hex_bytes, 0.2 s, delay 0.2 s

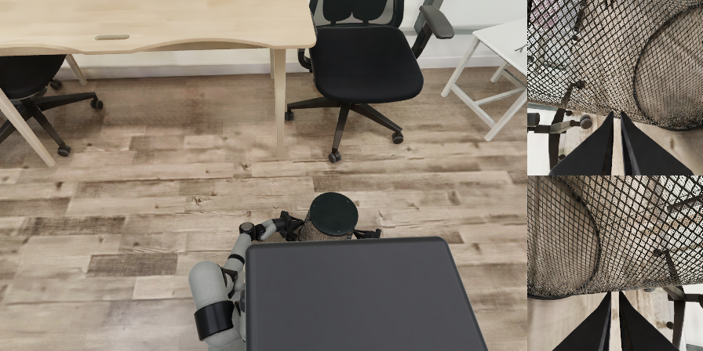R 386 1257 550, -61 41 68, 3 -85 53, 7. L 155 1256 597, 91 31 26, -16 87 -47, 7. Camera 1394, 0 83 56, 100 1 0

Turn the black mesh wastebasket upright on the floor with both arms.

8348897C7842860832E8E8297787A97EF8737B9EC4
